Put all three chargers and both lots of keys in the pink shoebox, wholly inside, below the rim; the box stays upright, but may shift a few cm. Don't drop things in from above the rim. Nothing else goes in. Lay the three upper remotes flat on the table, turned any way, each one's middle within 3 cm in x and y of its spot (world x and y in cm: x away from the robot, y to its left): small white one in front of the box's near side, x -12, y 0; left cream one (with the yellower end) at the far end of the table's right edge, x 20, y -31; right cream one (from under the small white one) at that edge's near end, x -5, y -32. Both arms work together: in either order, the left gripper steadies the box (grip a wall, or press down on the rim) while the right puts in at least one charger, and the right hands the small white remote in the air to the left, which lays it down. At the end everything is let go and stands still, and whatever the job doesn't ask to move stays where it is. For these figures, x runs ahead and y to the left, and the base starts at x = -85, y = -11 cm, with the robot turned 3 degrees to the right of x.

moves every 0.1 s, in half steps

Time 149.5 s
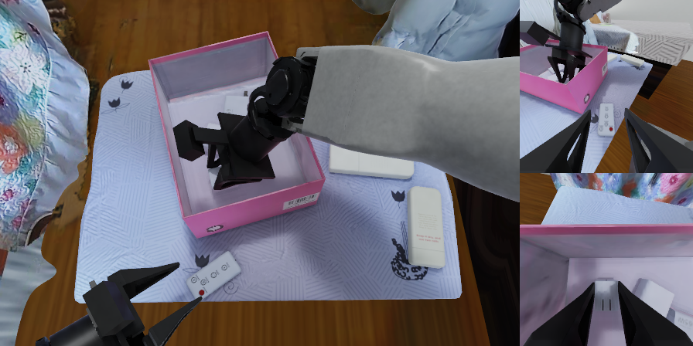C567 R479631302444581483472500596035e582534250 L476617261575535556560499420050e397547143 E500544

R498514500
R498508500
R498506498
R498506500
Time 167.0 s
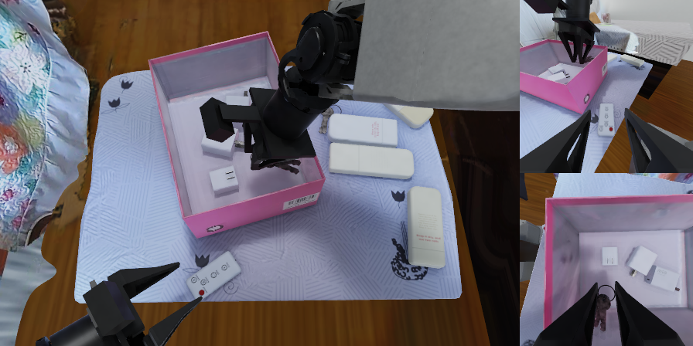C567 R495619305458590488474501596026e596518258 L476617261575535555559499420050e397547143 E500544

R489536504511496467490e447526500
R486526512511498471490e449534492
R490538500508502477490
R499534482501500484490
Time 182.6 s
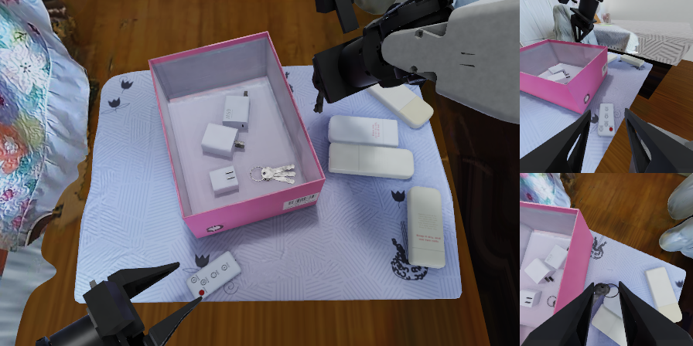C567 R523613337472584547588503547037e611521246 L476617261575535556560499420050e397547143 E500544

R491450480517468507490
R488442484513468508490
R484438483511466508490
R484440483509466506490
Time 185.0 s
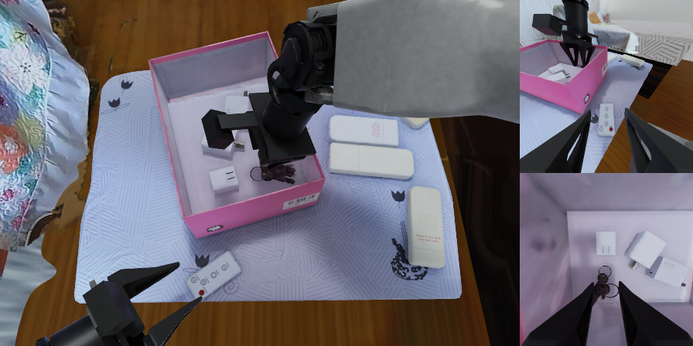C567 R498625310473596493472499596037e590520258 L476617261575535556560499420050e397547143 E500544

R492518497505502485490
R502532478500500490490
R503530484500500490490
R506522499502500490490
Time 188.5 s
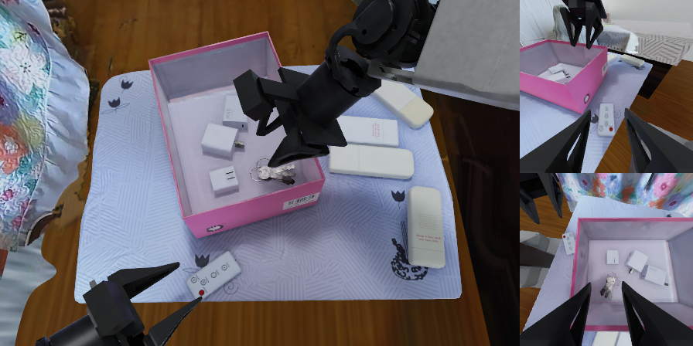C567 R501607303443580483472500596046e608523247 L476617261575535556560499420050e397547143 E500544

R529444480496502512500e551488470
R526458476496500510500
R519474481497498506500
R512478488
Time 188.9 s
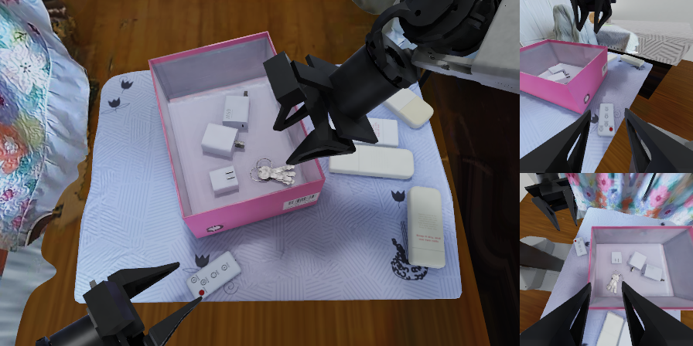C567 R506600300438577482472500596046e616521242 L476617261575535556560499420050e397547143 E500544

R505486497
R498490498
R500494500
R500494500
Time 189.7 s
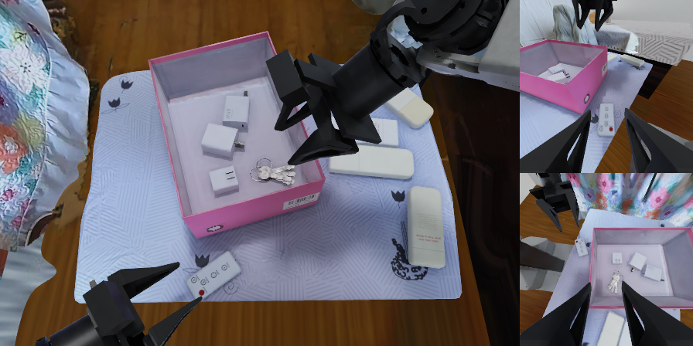C567 R506599300438576482472500596046e617521242 L476617261575535556560499420050e397547143 E500544

R500496502
hold
hold
hold
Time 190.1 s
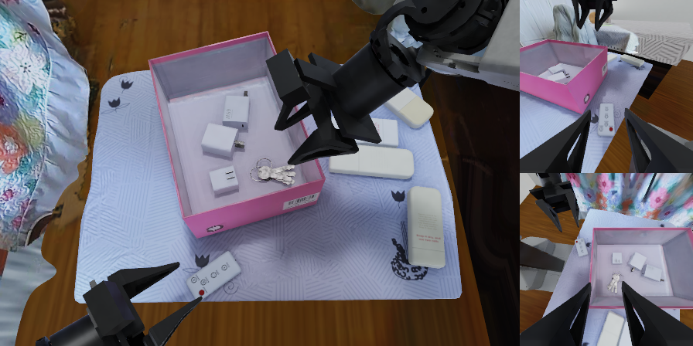C567 R506598300438576482472500596046e617521242 L476617261575535556560499420050e397547143 E500544

hold
hold
hold
hold
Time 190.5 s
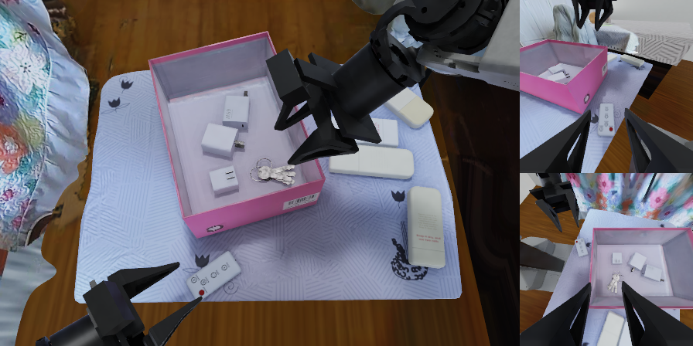C567 R506598300438576482472500596046e617521242 L476617261575535556560499420050e397547143 E500544

done
